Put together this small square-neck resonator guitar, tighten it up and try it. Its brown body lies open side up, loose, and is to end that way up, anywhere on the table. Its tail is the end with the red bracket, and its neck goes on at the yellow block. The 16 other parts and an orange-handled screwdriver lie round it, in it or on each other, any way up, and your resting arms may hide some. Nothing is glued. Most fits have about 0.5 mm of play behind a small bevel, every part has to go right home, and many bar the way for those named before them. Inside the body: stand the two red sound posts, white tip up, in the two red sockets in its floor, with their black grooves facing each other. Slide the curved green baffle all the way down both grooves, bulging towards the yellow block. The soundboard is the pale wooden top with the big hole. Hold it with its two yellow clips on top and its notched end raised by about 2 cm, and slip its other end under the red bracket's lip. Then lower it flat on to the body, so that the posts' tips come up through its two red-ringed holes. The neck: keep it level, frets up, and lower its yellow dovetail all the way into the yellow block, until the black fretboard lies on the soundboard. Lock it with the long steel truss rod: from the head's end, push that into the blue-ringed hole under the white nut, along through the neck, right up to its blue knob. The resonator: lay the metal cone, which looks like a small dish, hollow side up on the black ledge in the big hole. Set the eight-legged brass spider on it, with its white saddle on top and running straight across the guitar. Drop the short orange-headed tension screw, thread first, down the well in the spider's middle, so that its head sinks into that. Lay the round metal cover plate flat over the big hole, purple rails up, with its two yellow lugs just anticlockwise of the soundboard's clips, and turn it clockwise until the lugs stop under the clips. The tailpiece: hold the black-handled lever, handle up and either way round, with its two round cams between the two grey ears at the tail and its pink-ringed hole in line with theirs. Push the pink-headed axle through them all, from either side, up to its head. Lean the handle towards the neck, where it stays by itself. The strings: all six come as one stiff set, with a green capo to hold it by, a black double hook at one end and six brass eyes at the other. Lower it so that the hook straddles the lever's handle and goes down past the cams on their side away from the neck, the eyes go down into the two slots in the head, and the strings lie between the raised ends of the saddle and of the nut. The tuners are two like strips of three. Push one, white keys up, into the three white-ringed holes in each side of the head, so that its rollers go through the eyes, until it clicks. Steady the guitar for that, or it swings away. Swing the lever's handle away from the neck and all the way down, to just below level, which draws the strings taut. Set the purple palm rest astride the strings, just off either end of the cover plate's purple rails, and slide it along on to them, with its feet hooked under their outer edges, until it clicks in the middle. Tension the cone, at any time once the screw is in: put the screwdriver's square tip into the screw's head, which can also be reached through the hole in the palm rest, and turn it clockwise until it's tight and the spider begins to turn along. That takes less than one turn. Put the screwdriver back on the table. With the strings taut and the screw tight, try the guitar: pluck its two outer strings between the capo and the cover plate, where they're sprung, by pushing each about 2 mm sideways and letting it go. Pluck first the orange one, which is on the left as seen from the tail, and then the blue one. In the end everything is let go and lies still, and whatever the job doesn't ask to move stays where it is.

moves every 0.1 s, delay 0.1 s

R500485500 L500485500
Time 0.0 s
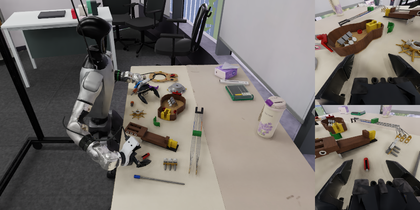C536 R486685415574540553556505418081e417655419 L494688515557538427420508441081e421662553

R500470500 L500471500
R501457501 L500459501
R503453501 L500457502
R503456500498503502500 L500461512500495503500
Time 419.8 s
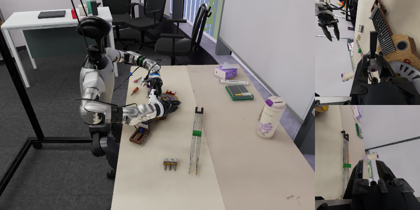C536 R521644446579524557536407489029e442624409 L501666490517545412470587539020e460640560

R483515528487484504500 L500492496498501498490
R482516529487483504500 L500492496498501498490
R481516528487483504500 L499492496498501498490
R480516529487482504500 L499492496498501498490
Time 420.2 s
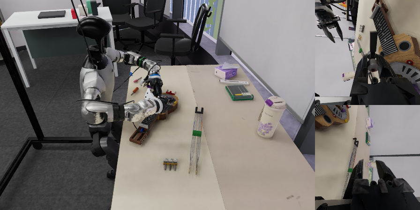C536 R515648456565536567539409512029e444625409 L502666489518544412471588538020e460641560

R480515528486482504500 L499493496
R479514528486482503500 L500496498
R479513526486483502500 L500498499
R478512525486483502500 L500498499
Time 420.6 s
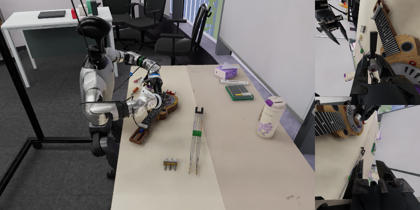C536 R509651465550549571535413536029e448627410 L502665489518543412472588537020e460641560

R479510525486483501500
R478509524486483500500
R478508523486483499500
R478508522485483499500
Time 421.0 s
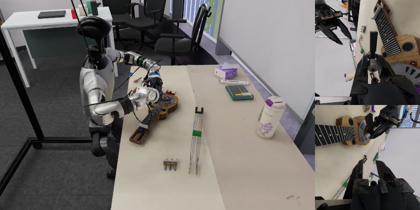C536 R502653473536561570523421557029e452628412 L502664489518543411472589537020e460641559

R479506520485483498500
R479506518485484498500
R480505516485484497500
R481505515486485496500
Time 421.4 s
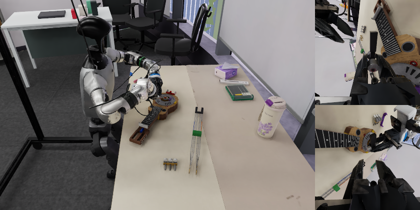C536 R496653479527572564506432573029e457628414 L502664489518543411472589537020e460641559

R486505510490490498500
R487505508491491498500
R488503507491492498500
R488502508491491497500
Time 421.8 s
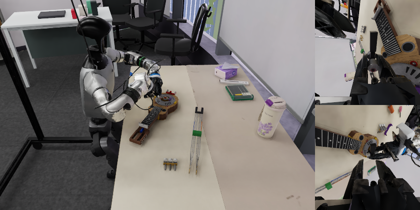C536 R492653482524578557493442581029e461628417 L502664489518543411472589537020e460641559

R491503506494494499500
R492503505494494499500
R492502505493494498500
R491502506492493497500
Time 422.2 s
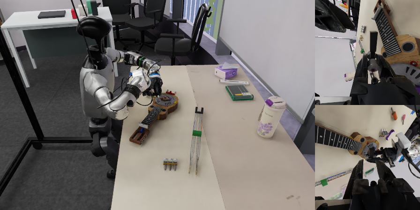C536 R490652483524582552484450585029e464627418 L502664489518543411472589537020e460641559

R490503506493493498500
R493503504495495500500
R495503502498498501500
R497503502
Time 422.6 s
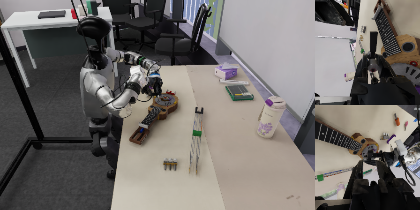C536 R488652484524584548477456587029e466626420 L502664489518543411472589537020e460641559

R497503502
R498503502
R498503502
R498502501
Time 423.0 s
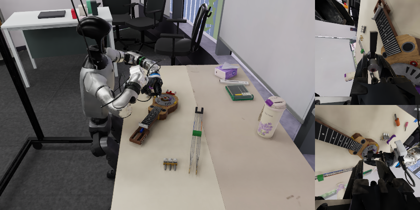C536 R488653484524584548477456587029e466626420 L502664489518543411472589537020e460641559

R499502501
hold
hold
hold
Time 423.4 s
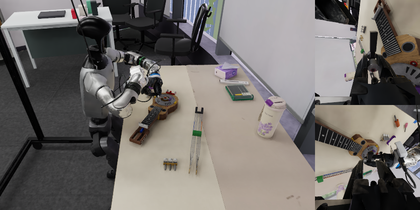C536 R487653485523585548478456587029e467627421 L501664489518543411472589537020e460641559

hold
R502506505
R504511508
R505513509499500500500
R505512507
R504508504
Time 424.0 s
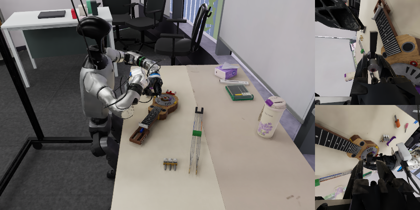C536 R488657488521585549478456587029e468629422 L501664489518543411472589537020e460641559

R504507503
R503506503
R502507504
R503507503
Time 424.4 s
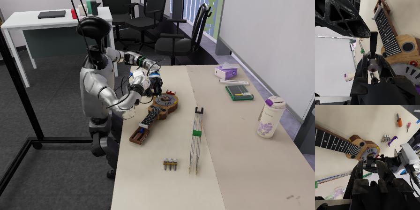C536 R489660489521585548478456587029e470631424 L501664489518543411472589537020e460641559

R503507504
R502504503
R501502501
hold
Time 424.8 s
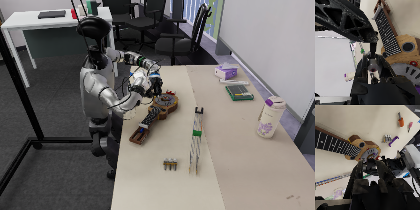C536 R490661490522585548478456587029e470632425 L501664489518543411472589537020e460641559

hold
hold
hold
R500499500500499499476
R500499500500500500476
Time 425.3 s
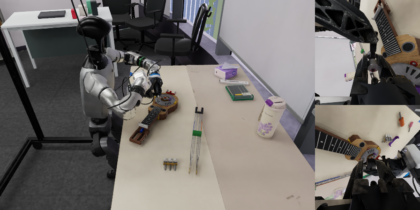C536 R490661490522585548478456587019e470632425 L501664489518543411472589537020e460641559

R500500499500500500488
R500500499499500500491
R501500499499500499491
R501500499499500500491
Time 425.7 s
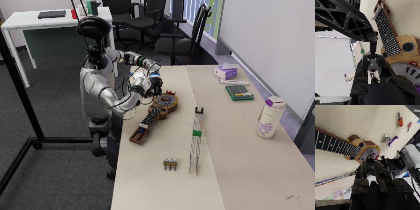C536 R490661490522585549478456587016e470632425 L501664489518543411472589537020e460641559

hold
hold
hold
hold
L500501500500500500514
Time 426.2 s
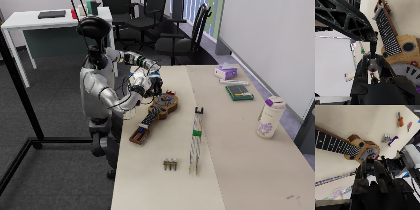C536 R490661490522585549477456587016e470632425 L502664488518542411472589537020e460641559

L500501500500500500512
L500501500500500500509
R499499503
R499499502
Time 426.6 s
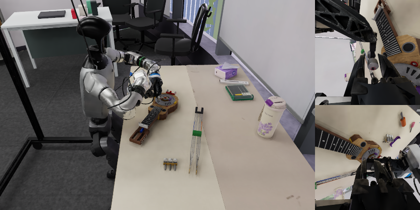C536 R490662489522586547478458588016e470632425 L501664488518542411473589537031e460641559

hold
hold
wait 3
L497495513500500501506
L494489526500500501506
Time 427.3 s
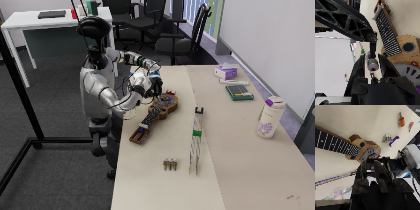C536 R490661490522585547478457587016e470632425 L501664489518543411473589537033e459640561

L488487529496500505500
L483489523491501508500
L478494514486500511500
L476498512484500513500
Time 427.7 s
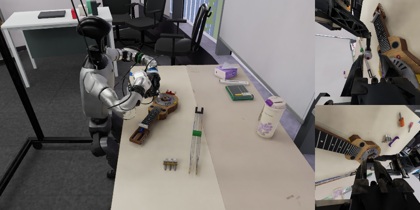C536 R490661490522585548477457587016e470632425 L496662499515538409465588531036e454638564

L478496508482499514500
L480493508481498513500
R503499505503506504490 L484491508481495513500
R505497509507512509490 L485490509481494512500
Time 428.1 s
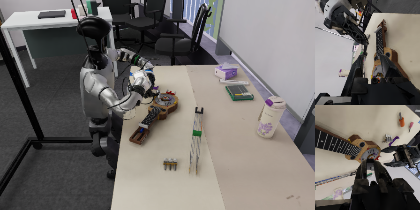C536 R490661490522585548479456588016e471632425 L489661501513521403450586512036e448639567

R506497513509516513490 L490487509481493511500
R507496514510517514490 L492486509480493510500
R508496514510516514490 L495485510480491509500
R509497514510516513490 L498486511481490509500
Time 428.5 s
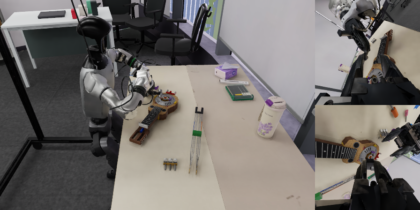C536 R492660495519583553503446584016e472635428 L485658504521501402439579488036e443641568

R510497514510516513490 L500486512481489509500
R510496515510517513490 L502485512481488508500
R511496515510517514490 L503487514482487508500
R512496515511516514490 L504488515482487508500
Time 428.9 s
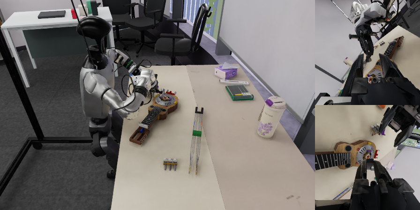C536 R495659500517580558527439575016e473637431 L486654509536483408436567463036e438642568

R513496515511516513490 L505489517482486508500
R513496515511516513490 L506490518482486508500
R513495516511516512490 L506492519483486508500
R514495516512516512490 L506494521484485508500
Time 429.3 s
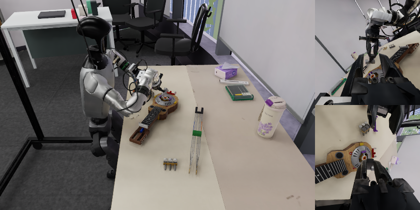C536 R499659505516575565550437560016e475640436 L489651515553470421439552440036e433644568

R515495516512516512490 L506496522484485508500
R516496516512516512490 L506497523485484508500
R516496516512516512490 L505500525485484509500e482505498
R516496516512517512490 L504502526486484509500e482503498
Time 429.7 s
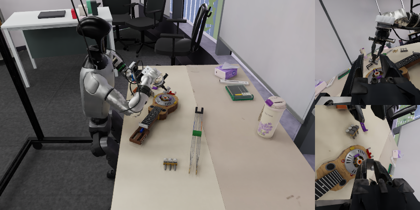C536 R504658511518568571569440540016e476643441 L491650523570463438448534421036e429645568

R516496516512517512490 L503503527486483509500
R516496516512516512490 L502504527487484509500
R515497515512516511490 L500507528487483510500
R515498515512516511490 L499508529487483509500
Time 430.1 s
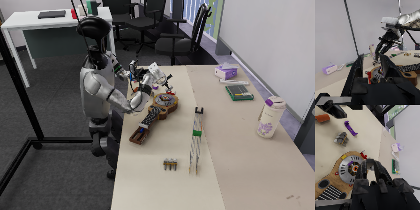C536 R510657517523561576583447517016e476646447 L492651533584463460464516408036e423645567

R515499515511516511490 L496510530487483509500
R515499515511515512490 L495512530488483510500
R513501514511515512490 L492513530488483510500
R512502514511515512490 L491513530488482510500
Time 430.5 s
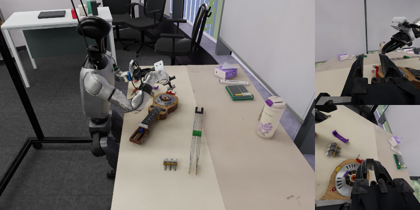C536 R515657522529555579591460494016e476649454 L491654544593468485484500401036e419645566

R511503514510515512490 L489515530489482510500
R510504514510515513490 L487516529489482510500
R508506514509515514490 L485518528489482511500
R507508513509515514490 L483518528489482511500
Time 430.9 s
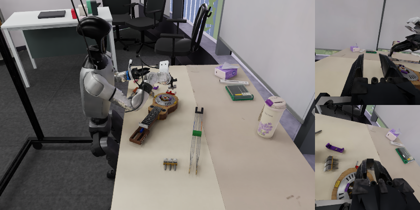C536 R518659527536550579593477472016e474651461 L488658555597477510507487401036e414644565

R505509513508515514490 L482519526490482511500
R503511513508514514490 L480520525490482511500e483497494
R501506510505509508490 L478521522490483512500
R500501505502503503490 L477522522490483512500
